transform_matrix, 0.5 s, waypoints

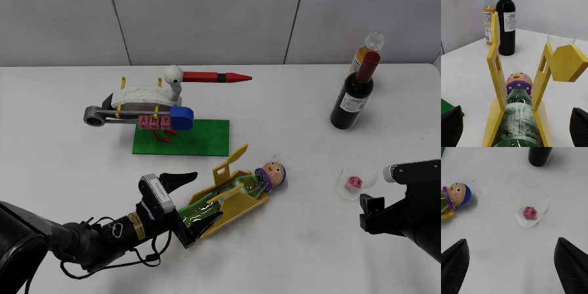R 233 -278 254, 64 10 -77, 15 -99 0, 69. L 283 21 127, 51 -82 -24, -85 -53 0, 87. Camera -1 -13 879, 46 0 -89, 0 -100 0
right matrix: 0.756 0.152 0.637 0.233 0.116 -0.988 0.097 -0.278 0.644 0.001 -0.765 0.254; gripper: 0.069
left matrix: 0.130 -0.847 0.515 0.283 -0.200 -0.531 -0.823 0.021 0.971 0.004 -0.238 0.127; gripper: 0.087

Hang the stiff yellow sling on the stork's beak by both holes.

right gripper: 0.070
left matrix: 0.129 -0.847 0.515 0.306 -0.199 -0.531 -0.823 -0.018 0.971 0.004 -0.238 0.117; gripper: 0.088
